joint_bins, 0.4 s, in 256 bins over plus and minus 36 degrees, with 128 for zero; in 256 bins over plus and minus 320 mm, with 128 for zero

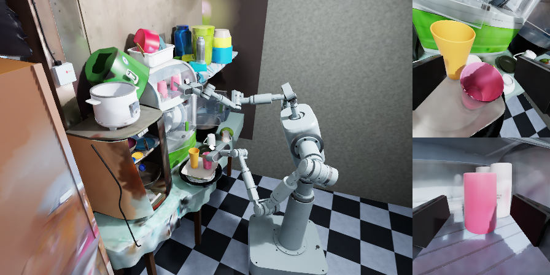R joints 11 82 47 -71 -34 91 55, 878 -387 630, 71 -70 3, -70 -71 -3, 82. L joints -132 -100 148 -104 6 63 -35, 638 -97 236, 61 -64 -47, -60 -76 25, 88. Base. Camera 461 1327 1238, 11 -85 -52, -99 -13 0

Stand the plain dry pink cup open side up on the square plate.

128 128 128 128 128 128 128 234 133 126 113 120 131 114 57 255 128 128 128
